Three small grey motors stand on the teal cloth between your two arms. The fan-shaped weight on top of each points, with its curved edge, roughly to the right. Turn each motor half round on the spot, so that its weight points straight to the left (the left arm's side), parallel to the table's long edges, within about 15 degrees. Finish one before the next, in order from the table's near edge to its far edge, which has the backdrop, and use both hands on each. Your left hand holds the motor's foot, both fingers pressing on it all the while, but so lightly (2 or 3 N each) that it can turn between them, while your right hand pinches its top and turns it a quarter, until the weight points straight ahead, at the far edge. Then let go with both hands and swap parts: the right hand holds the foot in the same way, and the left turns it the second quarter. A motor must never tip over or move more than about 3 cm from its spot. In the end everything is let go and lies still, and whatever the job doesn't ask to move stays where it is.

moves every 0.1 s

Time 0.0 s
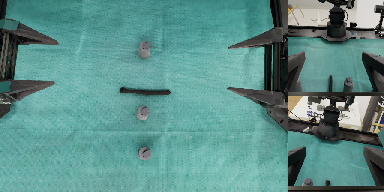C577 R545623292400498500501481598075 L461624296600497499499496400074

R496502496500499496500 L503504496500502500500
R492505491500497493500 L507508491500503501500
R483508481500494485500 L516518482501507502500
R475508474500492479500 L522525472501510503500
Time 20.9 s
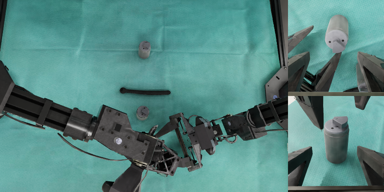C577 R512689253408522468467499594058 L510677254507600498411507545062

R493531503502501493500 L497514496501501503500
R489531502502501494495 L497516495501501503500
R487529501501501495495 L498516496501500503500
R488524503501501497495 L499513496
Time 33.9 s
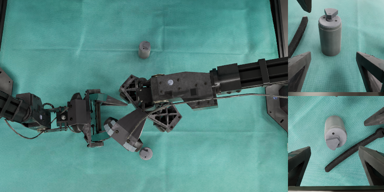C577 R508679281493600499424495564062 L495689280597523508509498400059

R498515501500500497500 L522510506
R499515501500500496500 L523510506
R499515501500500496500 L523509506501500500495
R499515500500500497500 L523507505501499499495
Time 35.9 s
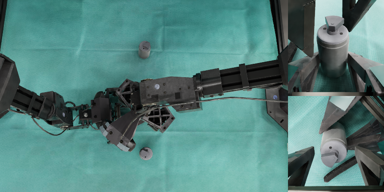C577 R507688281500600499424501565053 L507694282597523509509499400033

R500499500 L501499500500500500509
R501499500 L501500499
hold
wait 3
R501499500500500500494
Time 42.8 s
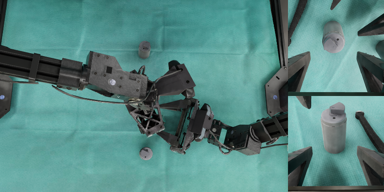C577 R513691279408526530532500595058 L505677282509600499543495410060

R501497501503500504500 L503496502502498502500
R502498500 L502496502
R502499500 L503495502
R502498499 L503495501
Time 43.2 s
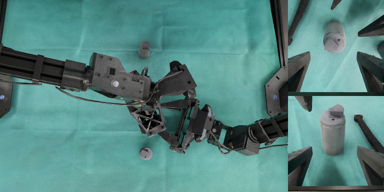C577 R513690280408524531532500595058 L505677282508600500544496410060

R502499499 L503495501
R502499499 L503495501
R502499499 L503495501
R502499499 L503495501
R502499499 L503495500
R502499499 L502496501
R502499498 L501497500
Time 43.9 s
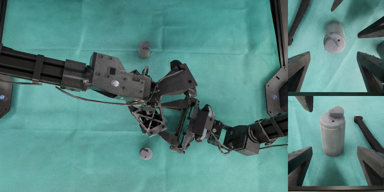C577 R513690280408523531532500595058 L506676283508600500545497411060

R502501499 L501497500
R503502499 L501497500
R503502499 L501498500
R503502500
R502502499 L501498500
R502502500
R502502499 L501498500
R503503500
R503503500
R499505501 L501502500500500501500
R495506502501499499500 L501505499
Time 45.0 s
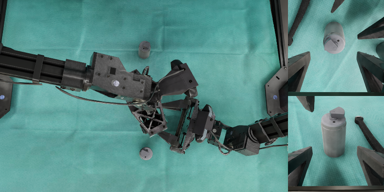C577 R512689279408523531531500595058 L506676283508600500545496411060

R488509504501499498500 L501512499500500503500
R482510507 L500516498500500504500
R480510508500500499495 L500518498500500504500
R479509508501500500495 L500518498500500504500
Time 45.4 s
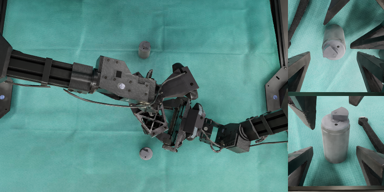C577 R508692280407524529530500595056 L507680282505600501545498411060

R482506507500501500495 L500515498500500503500
R486505506500502501495 L499512498
R492503504500501500495 L500508498500500502495
R496503503501501500495 L499505498500500501495
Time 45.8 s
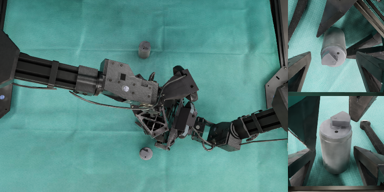C577 R503694282408523530531501595048 L507684282503600501545500411057

R498501502501501500495 L499503498500500501495
R499501502501500500495 L499501499500500501495
R499501502501500500495 L499502498500501501495
R499501502501500500495 L499501498
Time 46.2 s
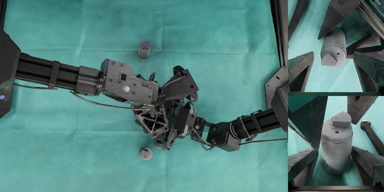C577 R503694282407523530531500595042 L507684282502600501545500411051

R499501502500501500495 L499501498
R499501502500501500495 L499502499
R499500503500501500495 L499502498
R499501502501500499495
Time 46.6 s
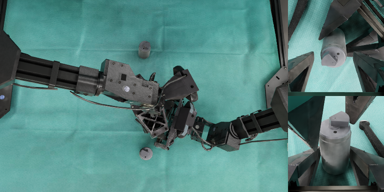C577 R503694282408523531532500595035 L507684282502600501545500411050

R499501501501500500495 L499502498
R499501500500500500495
R499500500500500500495
R499500500500500500495
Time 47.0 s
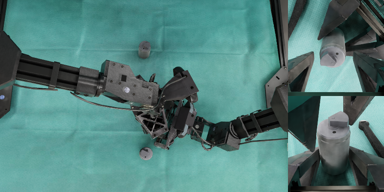C577 R503694282408523531532500595034 L507684282502600501545500411050

R499500499500499500509
R500499498 L499499500
hold
hold
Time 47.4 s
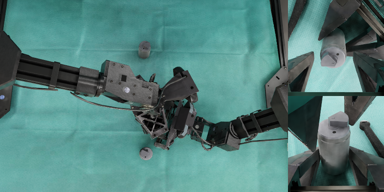C577 R502694282408523530531500595034 L507684282502600501545500411050

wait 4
L500500501500500500494
L500500501500500500494
L500500501500500500487
L500500501500499500487
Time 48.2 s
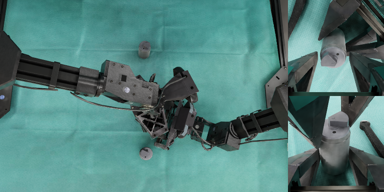C577 R502694282408523530531500595034 L507684282502600501545500411037

L500500501500499500487
L500500501500500500487
L499500500500500500494
L499500501500499500494
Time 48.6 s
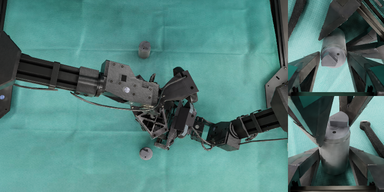C577 R502694282407523530531500595034 L506684282502600501545500411034

L499500500500493500494
L499500500500486500504
L499500500499473500500
L499500500499463500500
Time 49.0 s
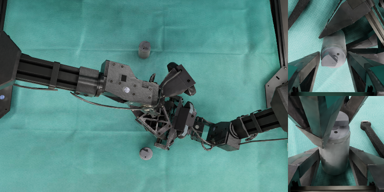C577 R502694282407523530531500595034 L506684282502600501559500419034

L499501500499458500500
L499500499499457500500
L499501499499456501500
L499501498499456501500
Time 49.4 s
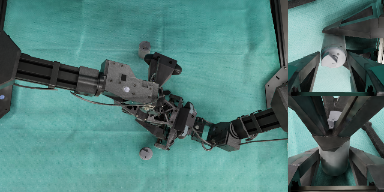C577 R502694281407523530530500595033 L506684281502600501595499469034

L500501499499456500500
L500501499499456500500
R500500502 L500501499499458500500
L500501499499460501500
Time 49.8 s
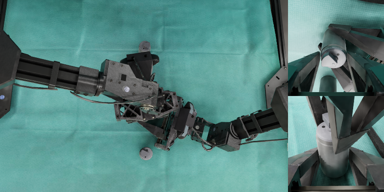C577 R503694281407523530531500595033 L507684280502600501597498524034

L499501499500469501500
L499501500500478501500
L499501499500489500500
L499501499500496500500
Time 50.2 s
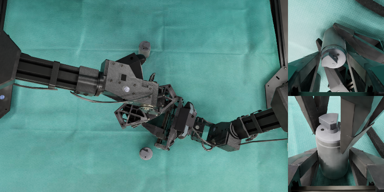C577 R503694282407523530531500595033 L507684280502600501589498546034

hold
hold
hold
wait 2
L498502499
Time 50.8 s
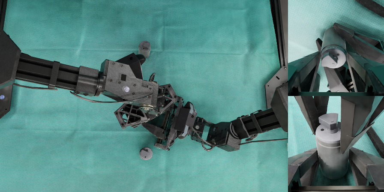C577 R503694282407523530531500595033 L507684280502600501588498547034

hold
hold
hold
R500500500500500500514 L499501499500500501514
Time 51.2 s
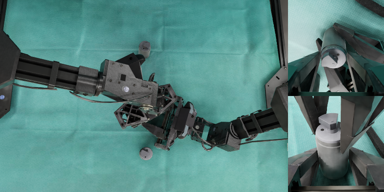C577 R503694282407523530531500595033 L507684280502600501588498547034

R500500500501500500512 L500501500500500501511
R500500500500500500507 L500501500500500501506
R500500497
R500500496 L500501502
R500501496 L501501502
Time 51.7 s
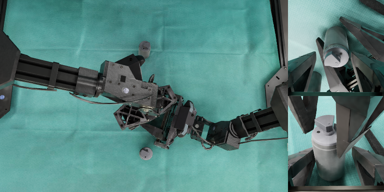C577 R502694283408523531532500595045 L507684279501600501588498547045

R502498496500499499521 L501498502500499500521
R504495495500499500521 L501495502500499499521
R509489493500497500512 L501487504499499495511
R513483490499496500500 L501479505499499492500
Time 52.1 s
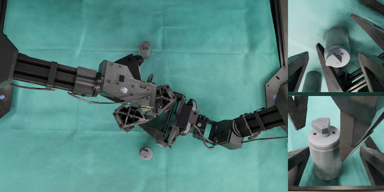C577 R504691284408523531532501595065 L506683279503600501588497547065

R517476487495495497500 L500470510499503485500
R520473484492493495500 L500466515499506479500
R523470487486493491500 L498467524503516472500
R524468491482493489500 L496469532507522469500
